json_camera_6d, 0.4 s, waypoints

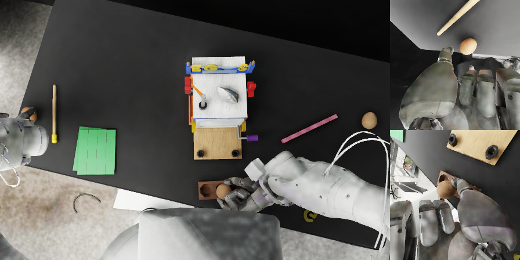R 83 174 931, -74 -21 64, 39 -91 14, 38, tips -48 -72 199, -47 -121 200, -24 -78 96, -5 -82 91, 16 -87 80. L -522 -42 962, 3 -23 97, -98 20 8, 70, tips -54 56 200, -53 138 200, -25 77 99, -5 79 94, 14 83 85. Camera 1012, 0 -15 -99
{"right": {"position": [0.083, 0.174, 0.931], "rotation": [-0.556, -0.353, -0.753, 0.389, -0.911, 0.140], "gripper": 0.038, "thumb": [-0.048, -0.072, 0.199], "index": [-0.047, -0.121, 0.200], "middle": [-0.024, -0.078, 0.096], "ring": [-0.005, -0.082, 0.091], "little": [0.016, -0.087, 0.080]}, "left": {"position": [-0.522, -0.042, 0.962], "rotation": [0.216, 0.951, 0.221, -0.976, 0.204, 0.077], "gripper": 0.070, "thumb": [-0.054, 0.056, 0.200], "index": [-0.053, 0.138, 0.200], "middle": [-0.025, 0.077, 0.099], "ring": [-0.005, 0.079, 0.094], "little": [0.014, 0.083, 0.085]}}

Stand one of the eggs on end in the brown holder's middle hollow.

{"right": {"position": [0.084, 0.175, 0.935], "rotation": [-0.558, -0.356, -0.750, 0.389, -0.910, 0.143], "gripper": 0.025, "thumb": [-0.048, -0.072, 0.199], "index": [-0.047, -0.121, 0.200], "middle": [-0.024, -0.078, 0.096], "ring": [-0.005, -0.082, 0.091], "little": [0.016, -0.087, 0.080]}, "left": {"position": [-0.522, -0.042, 0.962], "rotation": [0.215, 0.951, 0.221, -0.976, 0.203, 0.077], "gripper": 0.072, "thumb": [-0.054, 0.056, 0.200], "index": [-0.053, 0.138, 0.200], "middle": [-0.025, 0.077, 0.099], "ring": [-0.005, 0.079, 0.094], "little": [0.014, 0.083, 0.085]}}
